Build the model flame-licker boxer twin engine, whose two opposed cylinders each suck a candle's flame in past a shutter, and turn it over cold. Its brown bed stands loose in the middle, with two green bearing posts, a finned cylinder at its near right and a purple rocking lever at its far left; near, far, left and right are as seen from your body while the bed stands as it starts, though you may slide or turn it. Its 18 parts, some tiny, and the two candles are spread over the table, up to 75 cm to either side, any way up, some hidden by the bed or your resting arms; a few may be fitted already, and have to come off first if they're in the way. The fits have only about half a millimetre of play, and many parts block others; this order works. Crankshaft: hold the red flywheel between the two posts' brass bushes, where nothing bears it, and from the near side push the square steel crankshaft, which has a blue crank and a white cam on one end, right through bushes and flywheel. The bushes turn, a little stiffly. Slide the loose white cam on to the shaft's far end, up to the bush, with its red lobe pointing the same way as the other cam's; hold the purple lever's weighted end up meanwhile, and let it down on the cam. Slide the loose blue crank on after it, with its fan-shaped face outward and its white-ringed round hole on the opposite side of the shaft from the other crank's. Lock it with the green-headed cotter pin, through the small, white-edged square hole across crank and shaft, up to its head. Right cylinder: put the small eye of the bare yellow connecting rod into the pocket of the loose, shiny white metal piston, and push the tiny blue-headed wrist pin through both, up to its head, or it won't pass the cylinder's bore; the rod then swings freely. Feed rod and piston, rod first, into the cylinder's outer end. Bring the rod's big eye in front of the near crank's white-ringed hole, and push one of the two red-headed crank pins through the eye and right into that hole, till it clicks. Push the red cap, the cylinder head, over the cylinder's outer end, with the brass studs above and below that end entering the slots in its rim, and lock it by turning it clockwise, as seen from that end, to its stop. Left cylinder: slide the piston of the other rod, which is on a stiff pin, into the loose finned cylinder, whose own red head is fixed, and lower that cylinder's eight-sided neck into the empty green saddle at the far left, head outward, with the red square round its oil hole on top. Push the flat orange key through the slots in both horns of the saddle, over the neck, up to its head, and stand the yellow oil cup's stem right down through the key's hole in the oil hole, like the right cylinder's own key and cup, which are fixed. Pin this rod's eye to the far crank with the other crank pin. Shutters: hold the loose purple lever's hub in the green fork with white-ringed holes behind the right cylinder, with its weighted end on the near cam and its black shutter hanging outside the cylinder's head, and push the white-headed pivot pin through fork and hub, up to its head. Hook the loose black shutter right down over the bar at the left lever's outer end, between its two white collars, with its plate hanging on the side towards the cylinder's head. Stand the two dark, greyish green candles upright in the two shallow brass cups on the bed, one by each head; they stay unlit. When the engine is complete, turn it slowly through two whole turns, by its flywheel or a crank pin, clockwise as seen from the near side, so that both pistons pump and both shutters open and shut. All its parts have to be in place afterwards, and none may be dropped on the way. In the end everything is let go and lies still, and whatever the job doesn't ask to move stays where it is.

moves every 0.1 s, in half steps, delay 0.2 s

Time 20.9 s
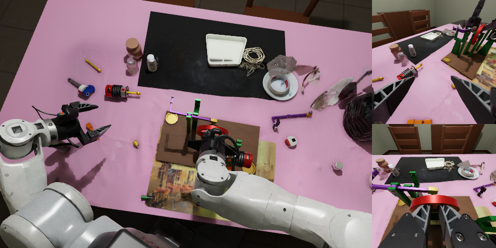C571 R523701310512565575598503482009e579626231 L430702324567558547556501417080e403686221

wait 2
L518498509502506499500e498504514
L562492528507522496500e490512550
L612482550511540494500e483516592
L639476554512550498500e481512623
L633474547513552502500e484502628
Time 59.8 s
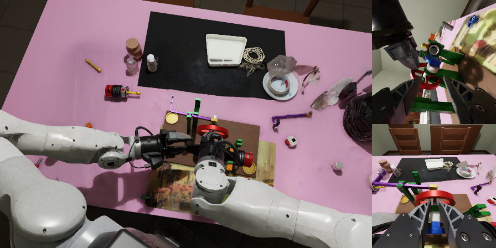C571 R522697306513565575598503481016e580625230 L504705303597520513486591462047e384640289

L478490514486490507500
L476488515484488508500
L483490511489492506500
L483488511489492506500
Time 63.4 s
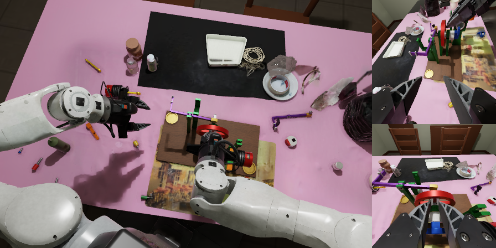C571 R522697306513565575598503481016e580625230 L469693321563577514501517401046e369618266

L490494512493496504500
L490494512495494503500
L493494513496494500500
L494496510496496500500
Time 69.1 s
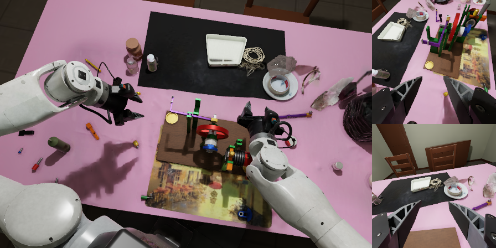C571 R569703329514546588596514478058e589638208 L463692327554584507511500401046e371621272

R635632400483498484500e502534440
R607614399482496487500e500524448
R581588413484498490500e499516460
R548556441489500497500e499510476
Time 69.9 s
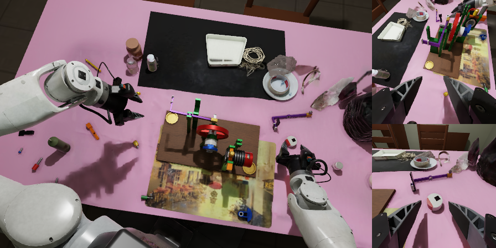C571 R601734306517555582598499481058e589647194 L463692327554584507511500401046e371621272

hold
R498502496
R499502498
R500508509500498500493
R502514517498498501493
R499518523
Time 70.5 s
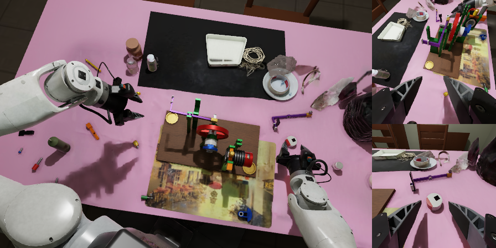C571 R602735306517555582598499481057e589647194 L463692327554584507511500401046e371621272

R500518525
R497514520
R497510515
R497508511
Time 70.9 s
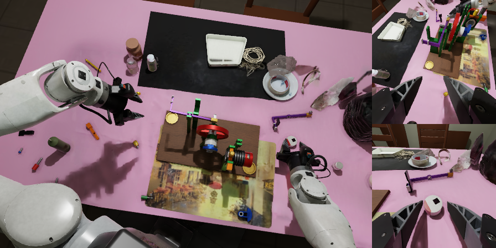C571 R603737310516556581598499481051e588649198 L463692327554584507511500401046e371621272

R497506506
R496502505
R496500502
R498500501501500502460
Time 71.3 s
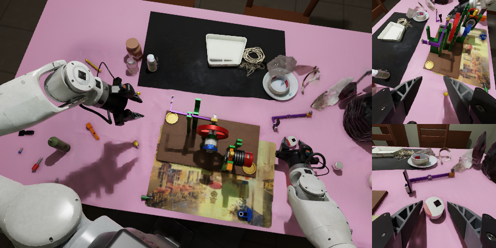C571 R603739311516556581598499481051e588650200 L463692327554584507511500401046e371621272

R498502501501500502460
R500502500500500500461
R497502499500498500462
R497502499500498500462
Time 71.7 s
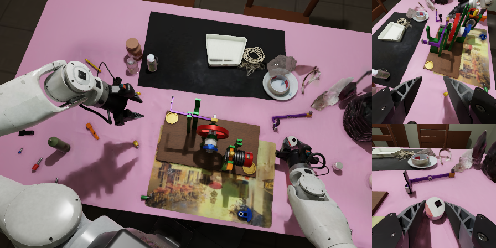C571 R603739312516556581598499481039e588650200 L463692327554584507511500401046e371621272

hold
hold
R499494498
R499486498
R500470500
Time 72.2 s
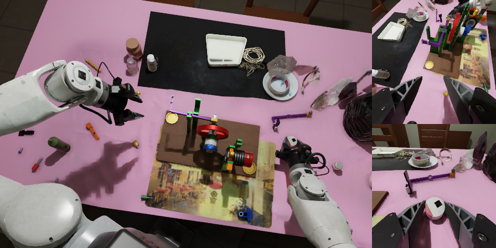C571 R602739312515556582598500482039e588650200 L463692327554584507511500401046e371621272

R505456502
R506466503
R508482503
R503496501
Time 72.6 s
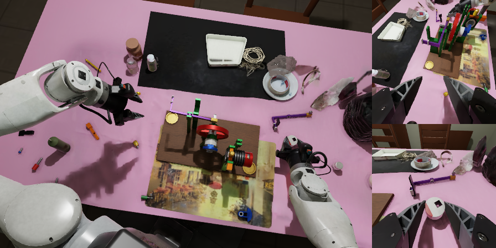C571 R602733311515556582598500483039e589648198 L463692327554584507511500401046e371621272

R503496501
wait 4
L508500498498500496500e502502504
L532496492494506489500e505512513
L562492485492516480500e513522529
L591482475491524471500e521530543
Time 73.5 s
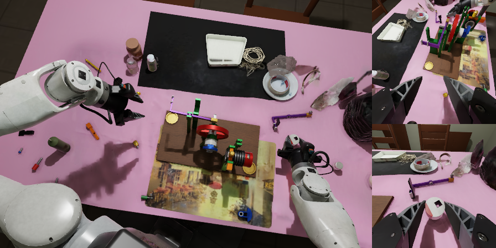C571 R602733312515556582598499482039e589647198 L465692327556583505511499401046e372622273

L610474465490532464500e532534556
L625462455488540461500e546534571
L630454446488548461500e561526581
L627448436494554463500e574514585
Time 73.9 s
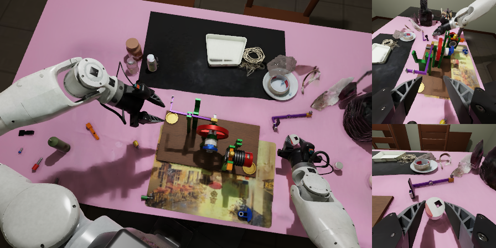C571 R603733312515556582598499482039e589647198 L485687320572568487490492401046e377627282

L615444431498558465500e586496586
L598446428503560471500e596478580
L579454431510562477500e606458573
L559460440516562483500e610438560
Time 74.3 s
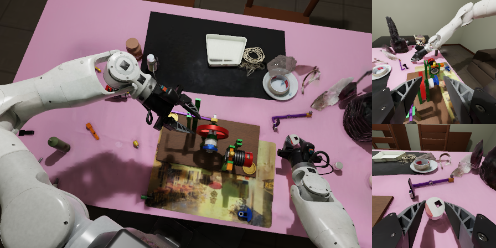C571 R603733312515556582598499482039e589647198 L510676306576546453449496414046e393629299

L539472454521560489500e613420542
L523480474529556494500e610408524
L506488495536552499500e603402507
L496490514539546502500e592402490
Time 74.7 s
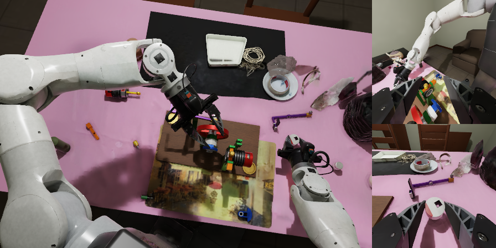C571 R603733312515556582598499482039e589647198 L521668292550546427415514450046e417614310

L489488531541540505500e583406477
L486484541540536508500e573412466
L484480547538530507500e560424464
L485482544532522506500e545440465
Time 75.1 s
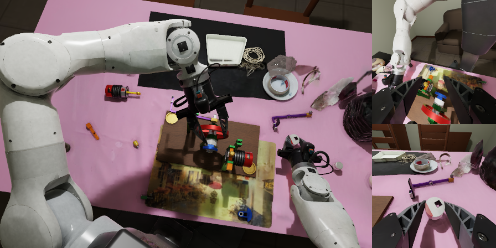C571 R603733312515556582598499482039e589647198 L520666295529564429404521480046e433598308

L487484536525514505500e530456471
L490488523515508503500e518474482
L495494512505504502500e507490492
L497500504
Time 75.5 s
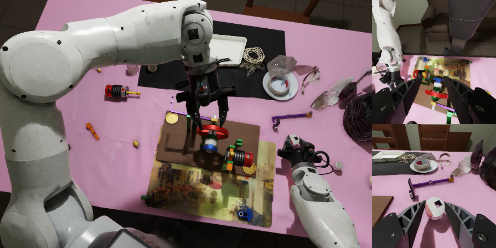C571 R603733312515556582598499482039e589647198 L517662303516579440402520500046e442587302

hold
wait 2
R496494500e500500496
R484480499505492497490e502498483
R468460494513482491490e505496466
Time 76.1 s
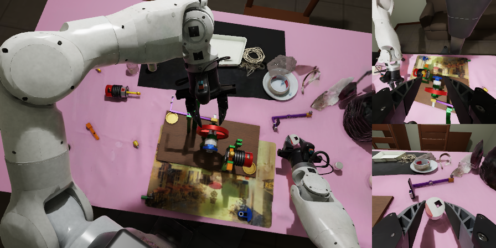C571 R602732312515556582598499482039e589647196 L517662304515579441402519500046e443586301

R457442487519476488490e505492450
R445422481521472484490e503488437
R438406476524470481490e502484431
R431398471526468477490e499482428
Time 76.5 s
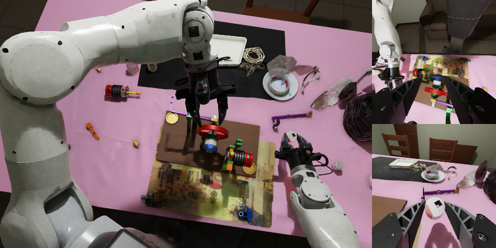C571 R593719312505543590600491499039e590645189 L516662304515579441402519500046e443586301

R428396466525466475490e495478430
R429406460524468476490e493478436
R437418461520474478490e493478443
R450442465515480481490e493482456
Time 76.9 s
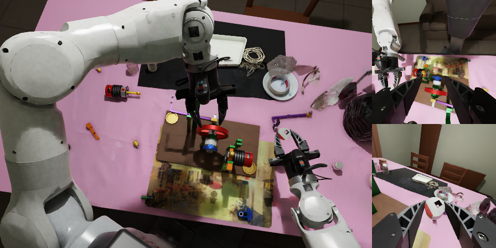C571 R578696307488525596594471519039e589641177 L516662303515579441402519500046e443586301

R468466478508488489490e495488473
R489492488503496496490e498496488
R495502496
R498504496
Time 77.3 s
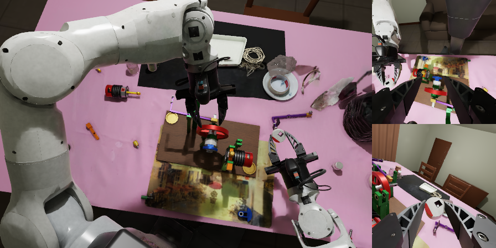C571 R571687302481519596589461525039e588639170 L516662303515579441402519500046e443586301

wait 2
R497504499
R497504499
hold
R492498502501496497490e501500502
R474490507507490492490e502502508
R449478511512482485490e504502516
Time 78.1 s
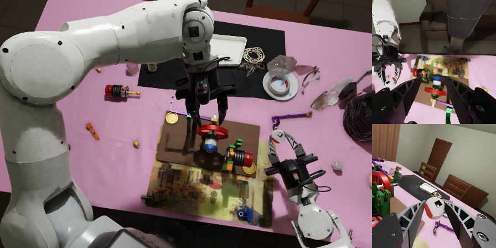C571 R571688302481520596589461525039e588639170 L516662303515579441402519500046e443586301

R424468515520476478490e505502522
R404454514526468473490e506502529
R387452508528462472490e508500532
R376452497531458473490e507498535
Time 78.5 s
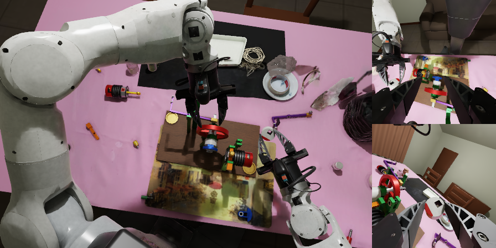C571 R557682304467512594576444533039e589639174 L516662303515579441402519500046e443586301

R373456486533456472490e508496537
R377462476531458473490e507492535
R389468470526460477490e506492533
R405476466522464482490e504492529
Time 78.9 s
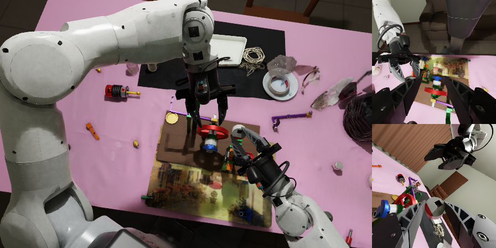C571 R532675300442502582551423538039e590638180 L516662303515579441402519500046e443586301

R431486471517472484490e503492523
R457490482511482490490e501494515
R483494493505494497490e501498506
R495498498
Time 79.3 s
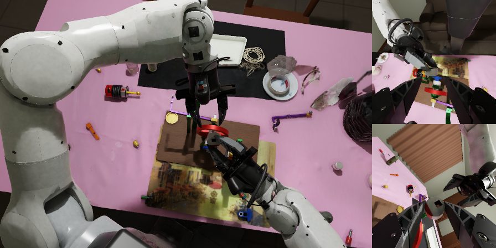C571 R518672295427500568534413536039e591637184 L516662303515579441402519500046e443586301

hold
hold
hold
L502508495500500500504
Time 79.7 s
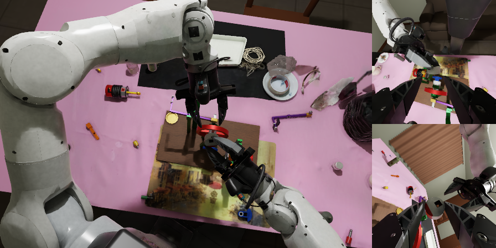C571 R517672294427499568534413536039e591637184 L516662303515579441402519500046e443586301

L502516487
L501516488
L501514488
L501514488502500499500
L501516488
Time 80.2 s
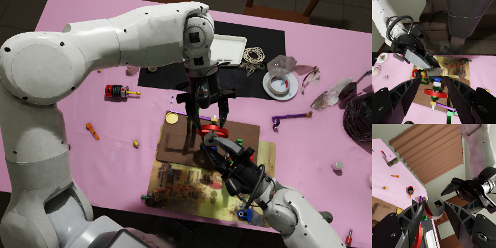C571 R517672294427499568534413536039e591637184 L517665301516579441402519500049e443586301

L501508493
L501506493
L501508493
L501510493e491506505
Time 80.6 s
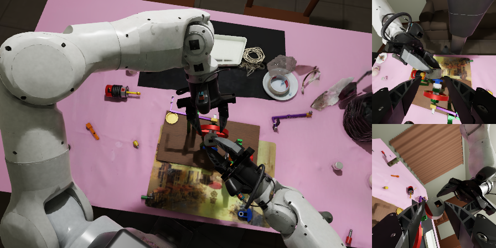C571 R517671294427499568534413536039e591637184 L517667300516579441402520500049e443586301

L501510493e492508506
L503506492502500499500
L502506495
L502504495
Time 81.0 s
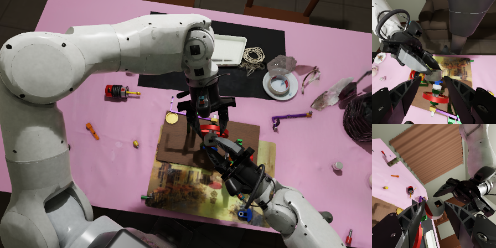C571 R517671294427499568534413536039e591637184 L517670298515580442402519501049e442587302

L502504495
L500506496
L501506497
L501506497
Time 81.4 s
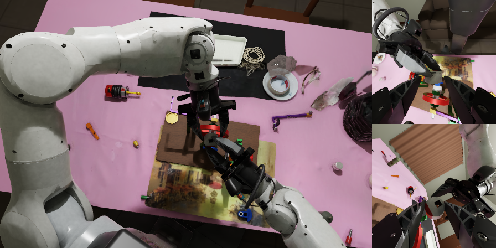C571 R517671294427499568534413536039e591637184 L518671297516580442402520501049e442587302

L500506496e494510505
L500506496e492510506
L502504495
L503504496
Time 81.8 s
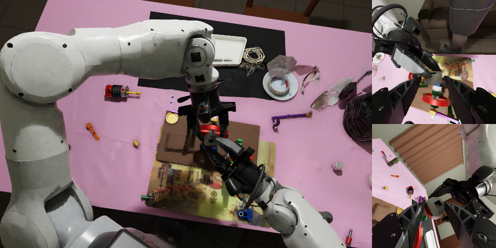C571 R517671294427499568534413536039e591637184 L518672296516580442402520501049e442587302

L503504496
L501504497
L500504496
L501504497
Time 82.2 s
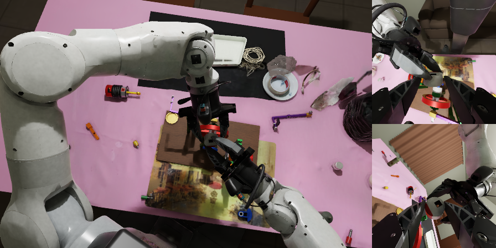C571 R517671294427499568534413536039e591637184 L518673296516580442402520501049e442588303

hold
hold
L500500500500500500460
L500500500500500500460
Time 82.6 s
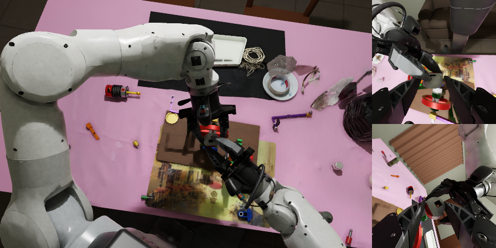C571 R517671294427499568534413536039e591637184 L518674295516580442402520501049e442588303

L502498499500500500461
L502498499500500500461
L500500500500500500461
hold
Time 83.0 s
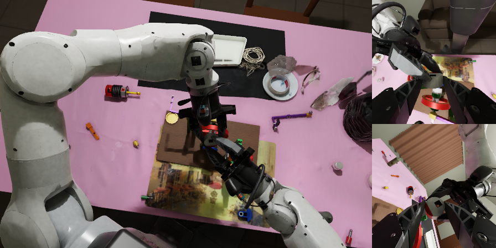C571 R517672294427499568534413536039e591637184 L518674295516580442402520501039e442588303

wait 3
R500500500500498500514
R500500500500498500507
R500500500500500500505
hold
hold
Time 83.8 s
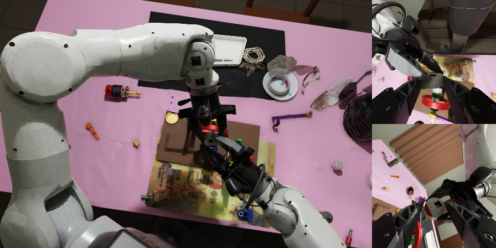C571 R517671294426499568534413536046e591637184 L518674295516580442402520501039e442588303

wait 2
R504500498
R506500495
R512500489
R514502488
R515502490
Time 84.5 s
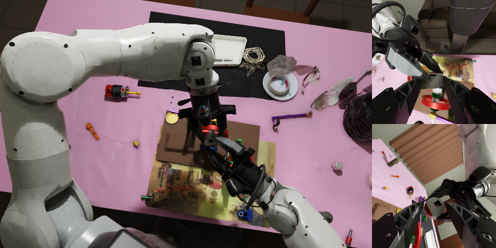C571 R518671294427499568534413536046e591637184 L518674295516580442402520501039e442588303

R511502492
R510502493
R510500493
R510500493
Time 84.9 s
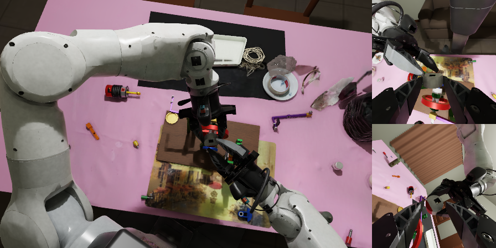C571 R520671292427499568534413536046e591636181 L518674295516580442402520501039e442588303

R510500493
R508502494
R504502495
R502500499
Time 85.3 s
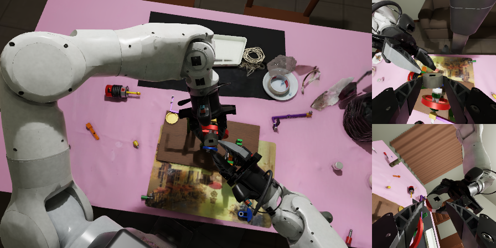C571 R521671290427499568534413536046e591636179 L518674295516580442402520501039e442588303

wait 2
R527504499486504498500
R553508497469508496500
R571504501468510494500
R573500507469510493500
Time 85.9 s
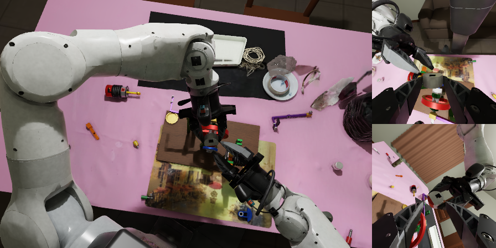C571 R526673290428508569534418546046e590634177 L518674295516580442402520501039e442588303

R573504514467510493500
R572500516468510494500
R569500520469510493500
R569504520469510493500
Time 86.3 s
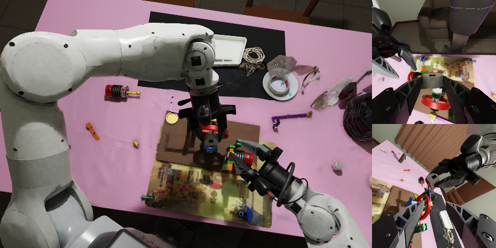C571 R539676291433528568535431563046e590630173 L518674295516580442402520501039e442588303

R564506523468508494500
R562508524468508494500
R560508525468508494500
R559510526468508494500
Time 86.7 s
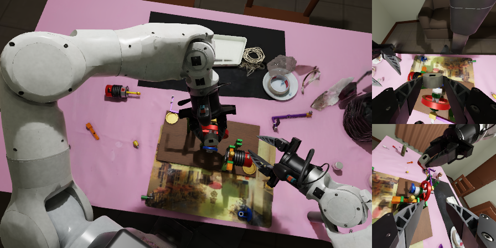C571 R551678294438545564537445575046e591627176 L518674295516580442402520501039e442588303

R557514527468508494500
R557516527466508495500
R556520525465508494500
R553522524467508493500
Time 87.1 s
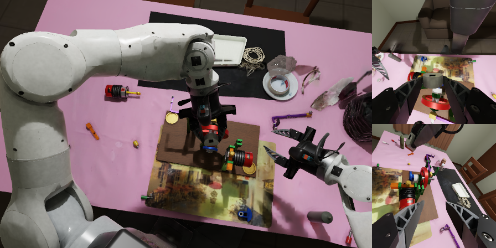C571 R566682298444564552542467585046e592624187 L518674295516580442402520501039e442588303

R546522523470506495500
R540520520473504496500
R531518515478504496500
R515510510490502498500
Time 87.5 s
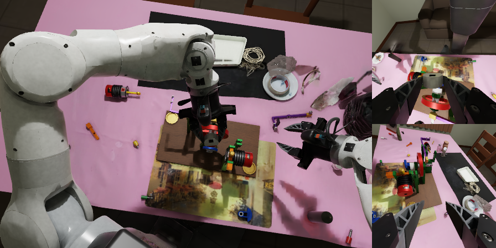C571 R575687301449576541545483588046e591622198 L518674295516580442402520501039e442588303

R511510508490502498500
R514514504488502499500
R513514507490502498500
R511512503490502498500
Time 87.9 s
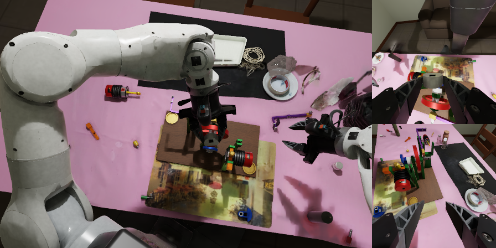C571 R580689302451581533547492588046e590621206 L518674295516580442402520501039e442588303

R508510503491502500500
R506510503493502499500
R506510503493502499500
R506510503495500498500
